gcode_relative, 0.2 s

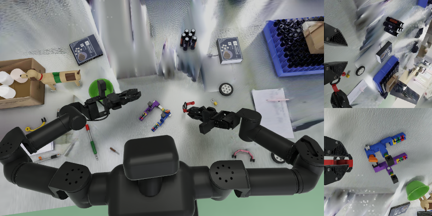R 351 -200 149, 38 63 -68, 77 19 61, 16. L 438 77 234, 44 -83 -34, -66 -56 51, 31. Camera 43 -41 1224, 30 -1 -96, -4 -100 -1

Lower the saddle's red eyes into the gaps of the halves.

T1 G91 G1 X18.8 Y48.3 Z7.6 A10.1 B-2.1 C2.5 S0.0
T2 G91 G1 X2.4 Y1.5 Z-30.8 A-7.2 B-1.1 C-4.6 S30.7
